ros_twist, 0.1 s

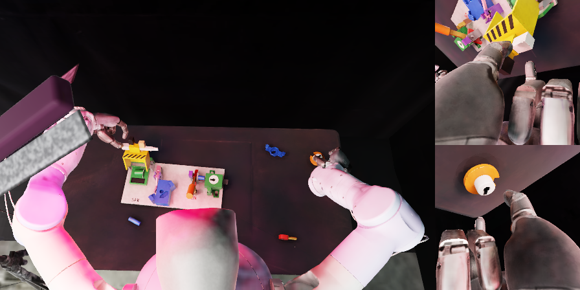R 505 -464 79, 41 10 -91, -22 98 1, 49, tips -56 -60 201, -53 -120 202, -28 -74 101, -8 -76 93, 11 -84 84. L 559 307 173, -32 -25 -91, 95 -7 -32, 31, tips -49 75 195, -47 115 195, -28 79 96, -7 80 91, 12 87 82. Camera 74 -35 1201, 41 -1 -91, -3 -100 0

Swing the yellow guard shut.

right_twist: {linear: {x: 0.000, y: 0.000, z: 0.000}, angular: {x: 0.00, y: 0.00, z: 0.00}}
right_gripper: {position: 0.049}
right_thumb: {thumb_x: 0.000, thumb_y: 0.000, thumb_z: 0.000}
right_index: {index_x: 0.000, index_y: 0.000, index_z: 0.000}
right_middle: {middle_x: 0.000, middle_y: 0.000, middle_z: 0.000}
right_ring: {ring_x: 0.000, ring_y: 0.000, ring_z: 0.000}
right_little: {little_x: 0.000, little_y: 0.000, little_z: 0.000}
left_twist: {linear: {x: -0.017, y: -0.006, z: -0.057}, angular: {x: 0.00, y: 0.00, z: 0.00}}
left_gripper: {position: 0.033}
left_thumb: {thumb_x: 0.000, thumb_y: 0.000, thumb_z: 0.000}
left_index: {index_x: 0.000, index_y: 0.000, index_z: 0.000}
left_middle: {middle_x: 0.000, middle_y: 0.000, middle_z: 0.000}
left_ring: {ring_x: 0.000, ring_y: 0.000, ring_z: 0.000}
left_little: {little_x: 0.000, little_y: 0.000, little_z: 0.000}
